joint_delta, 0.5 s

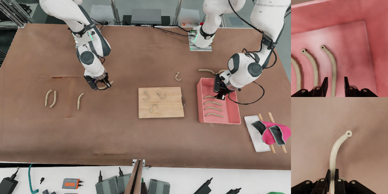R joints 32 18 -2 -132 4 150 78, 446 -260 53, -3 1 -100, -78 -62 2, 12. L joints 6 17 -2 -134 5 151 102, 518 552 58, -1 0 -100, -97 25 1, 35. Camera 839 27 932, -32 0 -95, -1 100 0

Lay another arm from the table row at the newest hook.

R539516552537431489376489 L511522497504496528526501
